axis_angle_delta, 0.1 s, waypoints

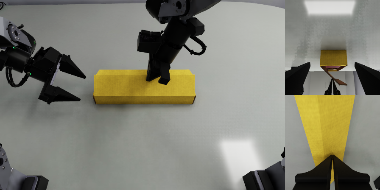R 281 -17 87, 1 37 -93, -100 1 0, 0. L 283 194 50, 0 -76 -65, 100 -1 1, 87. Camera -88 8 471, 62 -1 -78, -2 -100 0

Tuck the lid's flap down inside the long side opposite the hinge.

right position: 0.1 -0.1 0.0; rotation: 0.44 -0.27 -0.86 0.5
left position: -0.3 -0.6 4.0; rotation: 0.12 -0.86 -0.49 1.2; gripper: 8.8
